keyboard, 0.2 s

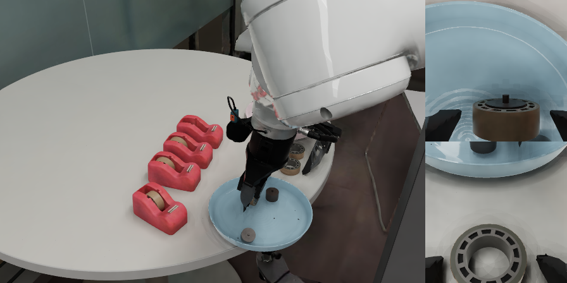R 159 553 717, -38 64 -67, -87 0 50, 55. L 74 537 606, -15 98 8, 45 0 89, 55. Camera 562, 0 57 82, 100 0 0

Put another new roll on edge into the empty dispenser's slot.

R> x41
